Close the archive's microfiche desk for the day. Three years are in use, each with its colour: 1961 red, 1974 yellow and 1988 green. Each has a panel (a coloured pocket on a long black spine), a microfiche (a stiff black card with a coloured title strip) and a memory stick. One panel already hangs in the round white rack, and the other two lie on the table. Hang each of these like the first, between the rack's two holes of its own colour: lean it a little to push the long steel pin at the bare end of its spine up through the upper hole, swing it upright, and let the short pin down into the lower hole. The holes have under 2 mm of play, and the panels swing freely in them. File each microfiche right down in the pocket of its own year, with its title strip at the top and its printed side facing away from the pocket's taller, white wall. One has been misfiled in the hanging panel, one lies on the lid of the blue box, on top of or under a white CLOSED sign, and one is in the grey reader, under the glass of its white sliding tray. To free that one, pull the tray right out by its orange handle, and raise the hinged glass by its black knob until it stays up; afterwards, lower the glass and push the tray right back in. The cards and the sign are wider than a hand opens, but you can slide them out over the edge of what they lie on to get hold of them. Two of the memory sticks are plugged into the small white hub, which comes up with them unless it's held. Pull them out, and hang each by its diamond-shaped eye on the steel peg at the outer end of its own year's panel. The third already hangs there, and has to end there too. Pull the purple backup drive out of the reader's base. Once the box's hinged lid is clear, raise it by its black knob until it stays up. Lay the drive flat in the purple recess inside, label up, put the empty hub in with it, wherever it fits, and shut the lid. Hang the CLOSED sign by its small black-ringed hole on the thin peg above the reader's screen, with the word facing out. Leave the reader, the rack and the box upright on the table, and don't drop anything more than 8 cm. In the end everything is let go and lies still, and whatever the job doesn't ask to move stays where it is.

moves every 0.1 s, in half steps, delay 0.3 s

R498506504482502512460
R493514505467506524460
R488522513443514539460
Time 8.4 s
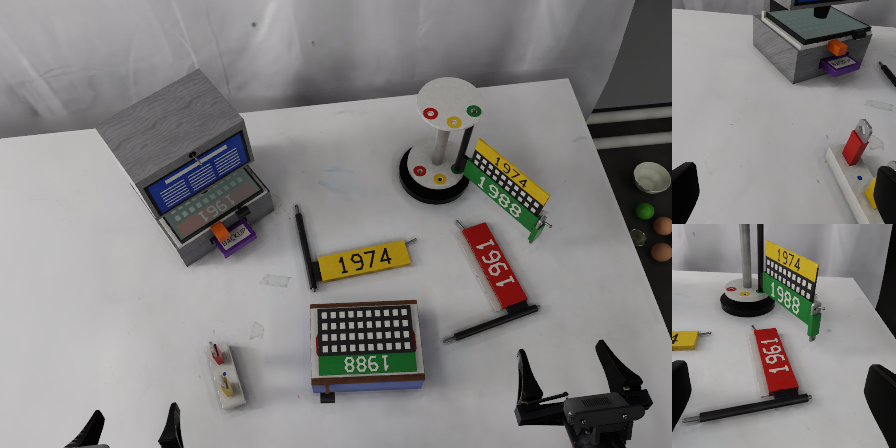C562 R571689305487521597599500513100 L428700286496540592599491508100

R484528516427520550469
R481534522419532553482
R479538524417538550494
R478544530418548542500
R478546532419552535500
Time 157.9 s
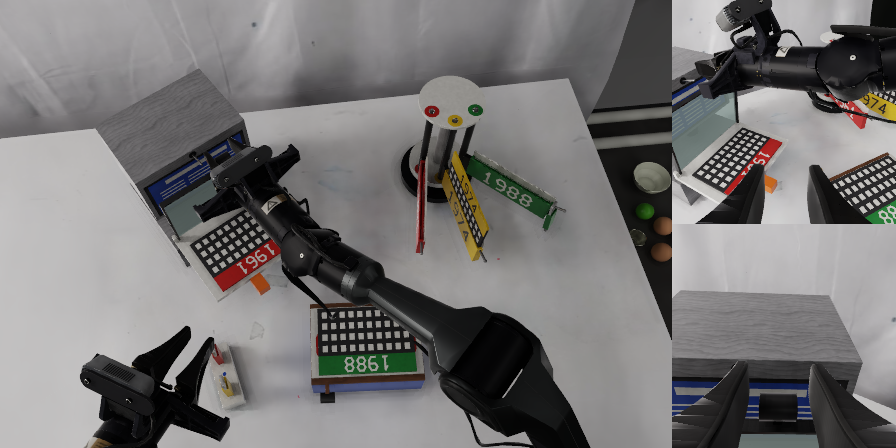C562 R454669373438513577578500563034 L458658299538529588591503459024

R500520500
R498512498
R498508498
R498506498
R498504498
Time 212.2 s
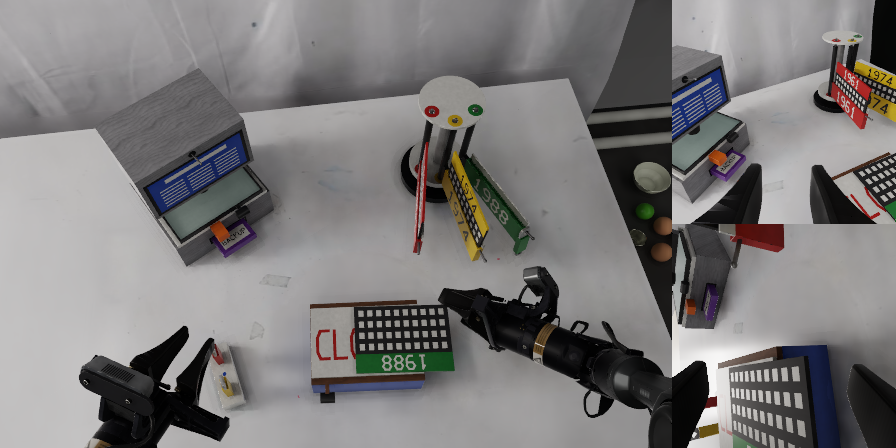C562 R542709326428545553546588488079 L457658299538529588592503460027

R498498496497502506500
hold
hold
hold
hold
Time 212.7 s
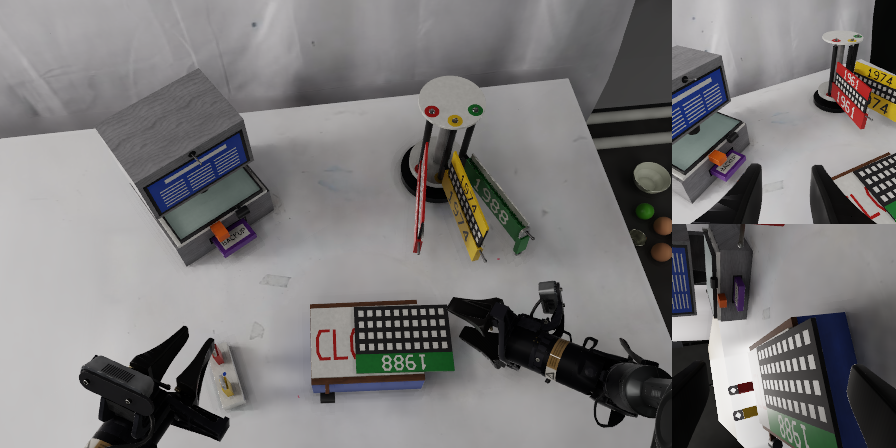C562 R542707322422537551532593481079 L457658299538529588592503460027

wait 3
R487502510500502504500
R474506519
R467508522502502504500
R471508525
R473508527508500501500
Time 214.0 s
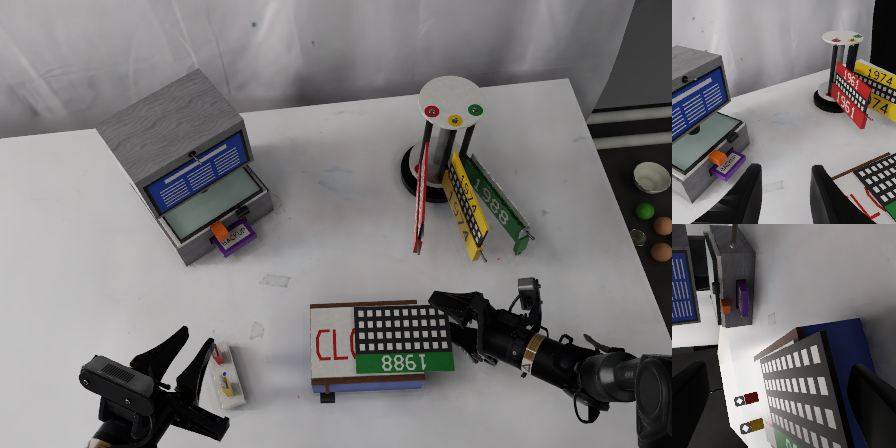C562 R535710326422534552527594479079 L457658299538529588592503460027

R493488511
R491480509
R491474509
R493476509
R495484509
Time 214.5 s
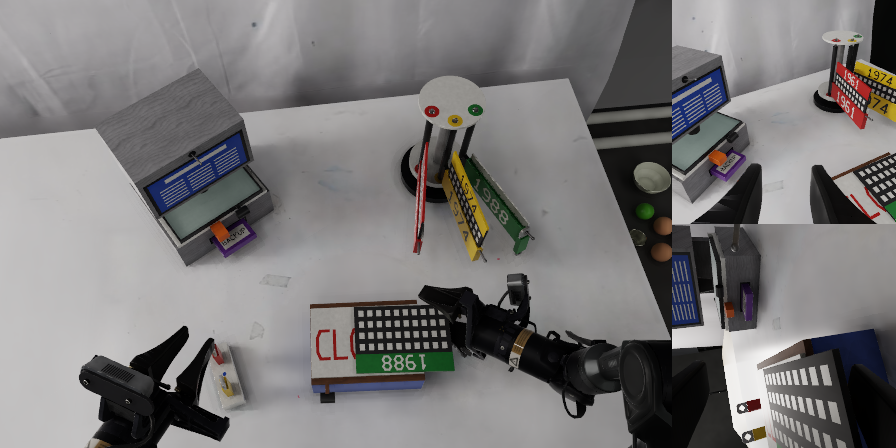C562 R532711328422532553526595480079 L457658299538529588592503460027

R497490506
R498494504502496498460
R498496504504496497460
R498496504504496497460
R498496502504496497460
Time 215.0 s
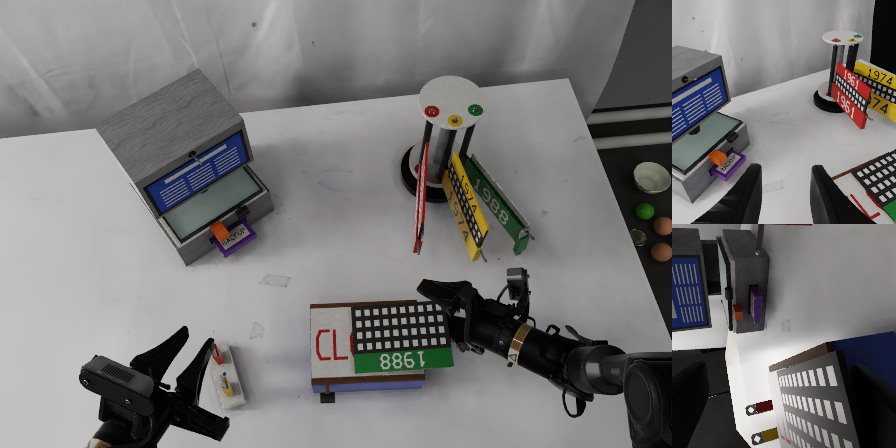C562 R531707329422532554525595480073 L457658299538529588592503460027

R498498502502498496466
R498500500502498498484
hold
hold
hold
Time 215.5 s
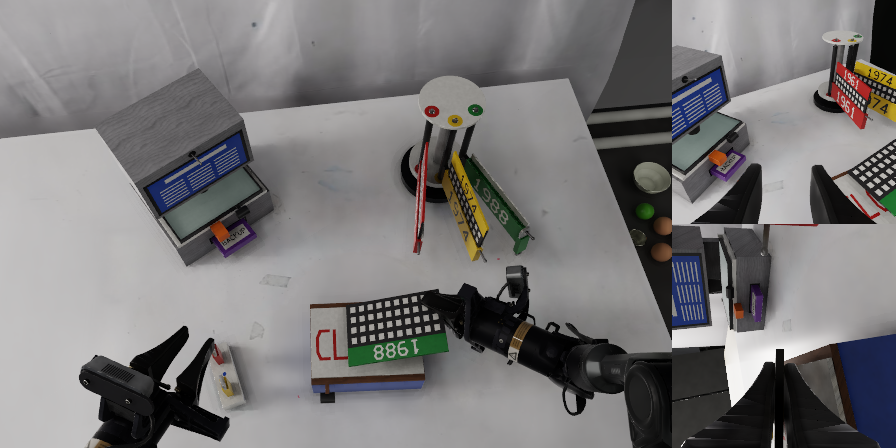C562 R531707330422532553526595481004 L457658299538529588592503460027

hold
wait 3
R504486498
R508474497
R510464501502504502497 L519498510497504490500
R513464510502508500497 L540496521493506477500
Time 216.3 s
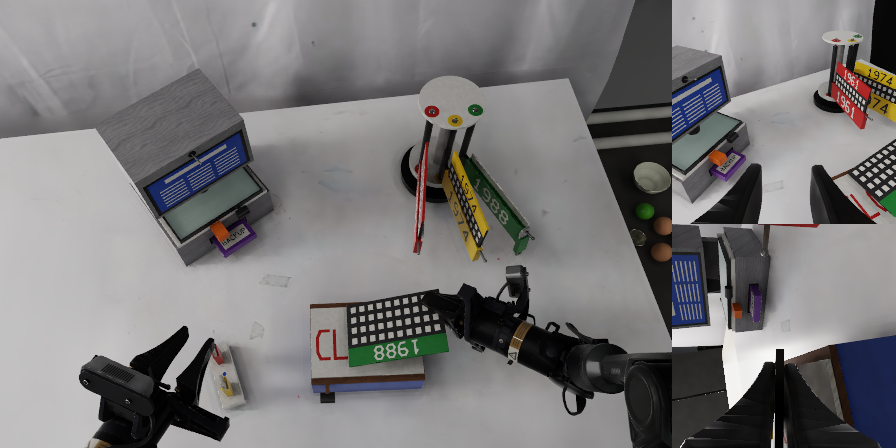C562 R531707330422532553527595482004 L457658299538529588592503460027

R512452538507518505497 L568492540485508460500
R510440564515528510497 L588486553480508447500
R510424584520540517497 L609484568476504433500
R513412594524546521497 L620482577473500424500
R518402597521550525497 L606482571476494431500
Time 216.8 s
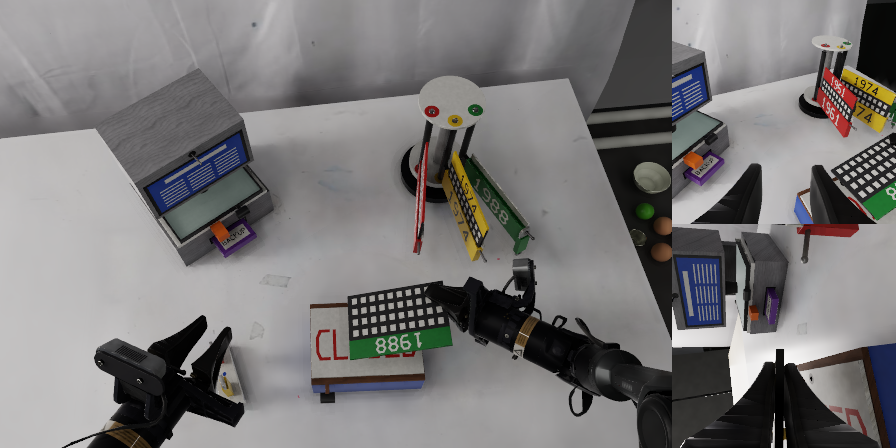C562 R531699332422528556524596486004 L464658304543529585590490458027

R523398595521552529497 L589484561481492441500
R526396588516552532497 L584488558483486444500
R528396582516550536497 L587486563483484442500
R530402572512546538497 L591490567483478440500
R529408562507542539497 L590492569485474438500
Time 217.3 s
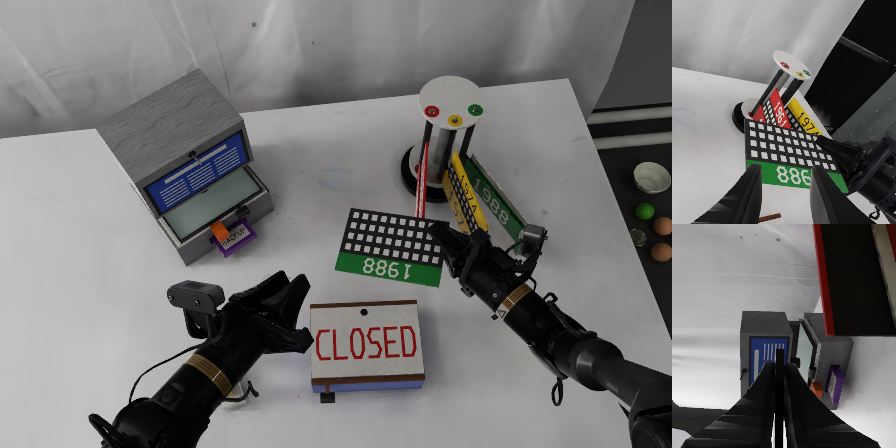C562 R532682350440507580506600496004 L486658319553523581576445466027

R525434545502534532497 L589496565488468436500
R518456530499526526497 L585500561490464434500
R512478516498514514497 L577502550496464437500
R507492507497508508497 L570502541497462441500
R503500504 L549502526500470454500
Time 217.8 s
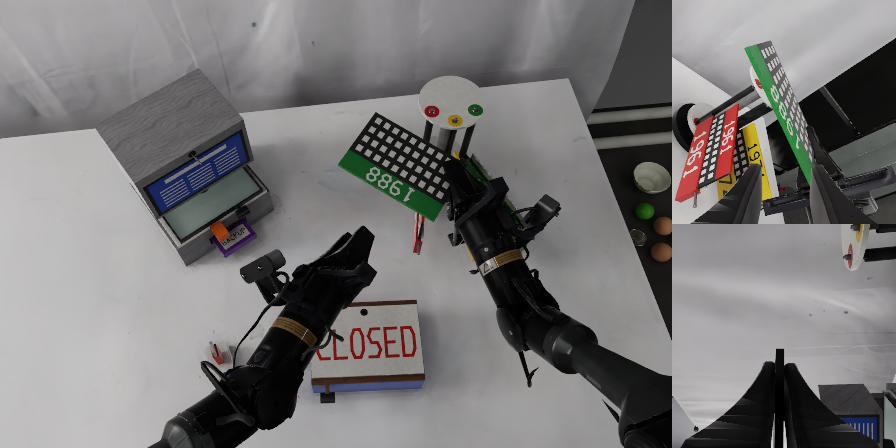C562 R536663363465488593482598506004 L506658333545511588551415485027

R504502502 L533500514500476466500
L516498504500486480500
L506496501501494490500
L502496498
L502496496
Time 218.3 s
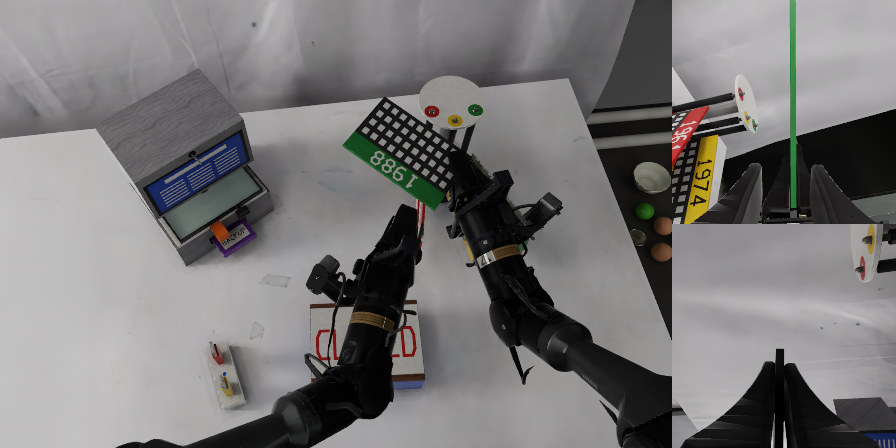C562 R537661364470487595478597507004 L518660340526501596523403495027

L504496497
L504496497
L502496496
L502496498
hold
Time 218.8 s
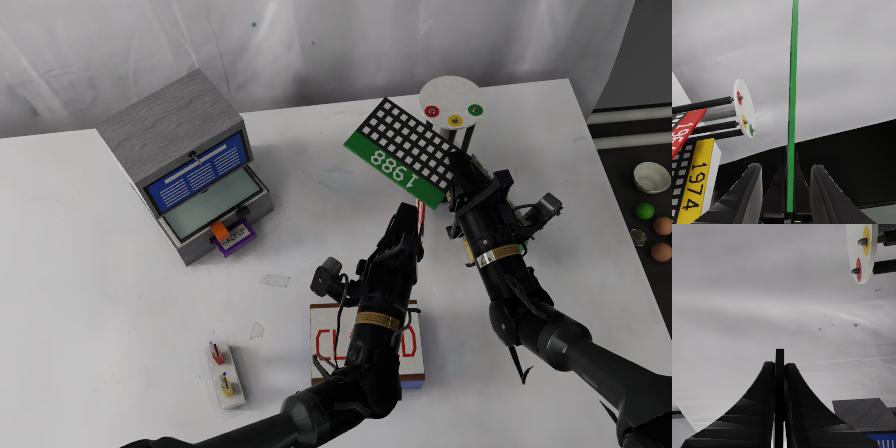C562 R537662364471488595478597506004 L518659341524500597520402495027

hold
L506496513
L513494528502504500500
L516496536
L517502540500506504500
L514506538500504504500
L512506536
L510504533
L510504533
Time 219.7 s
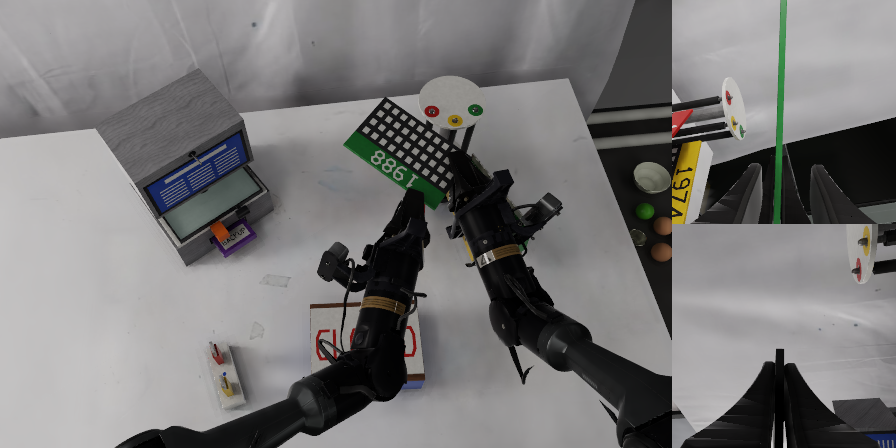C562 R537662364471488595478597506004 L521658346525498597519402493027

L511504529
L509504527
L506506517
L503506510
L503504504
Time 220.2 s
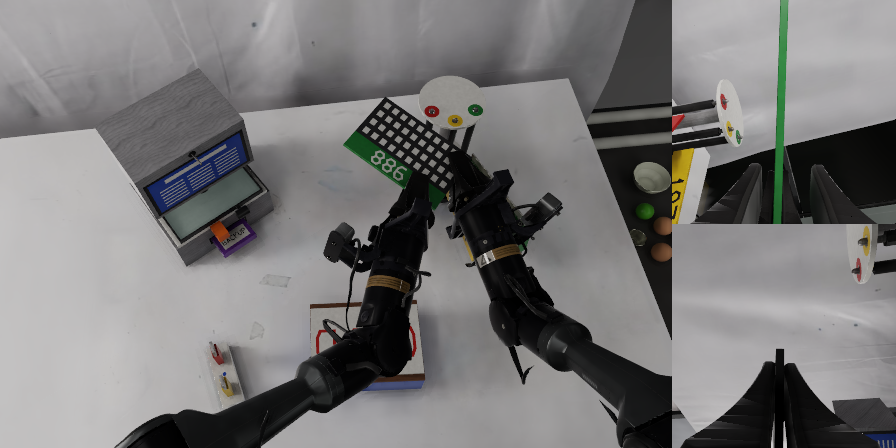C562 R537662364471488595478597506004 L523658352526498597518402493027

L502504504
L502504504500502504472
L502504504498502504472
L502504502498502504486
hold
